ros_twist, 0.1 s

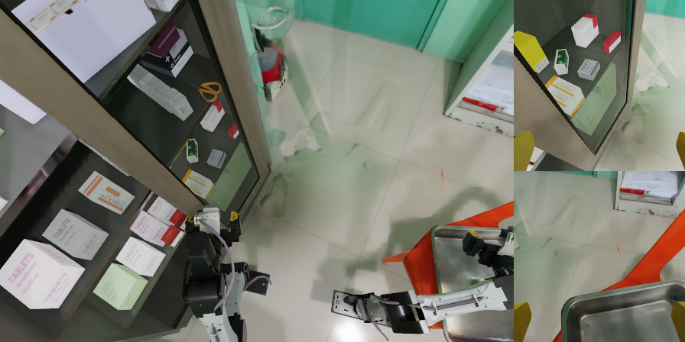R 267 -511 300, 83 -2 -55, -2 -100 0, 94. L 145 275 416, 83 27 -48, 27 -96 -8, 94. Camera -14 -2 1273, 34 20 -92, 23 -97 -13

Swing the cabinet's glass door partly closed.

right_twist: {linear: {x: 0.000, y: 0.000, z: 0.000}, angular: {x: 0.00, y: 0.00, z: 0.00}}
right_gripper: {position: 0.094}
left_twist: {linear: {x: -0.078, y: 0.068, z: 0.210}, angular: {x: 0.37, y: -0.89, z: 0.76}}
left_gripper: {position: 0.094}
